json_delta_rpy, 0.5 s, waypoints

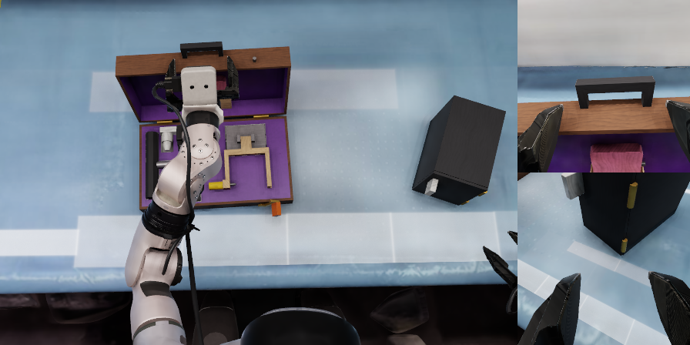R 203 -382 96, 78 42 -46, 47 -88 0, 50. L 478 124 218, 96 6 -26, 6 -100 -1, 83. Camera 98 33 940, 27 0 -96, 0 -100 0

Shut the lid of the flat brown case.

{"right": {"position": {"x": 0.1, "y": 0.1, "z": -0.1}, "grip": 0.60}, "left": {"position": {"x": 1.9, "y": -1.4, "z": 6.2}, "rotation": {"roll": 0.2, "pitch": -0.9, "yaw": 0.0}}}
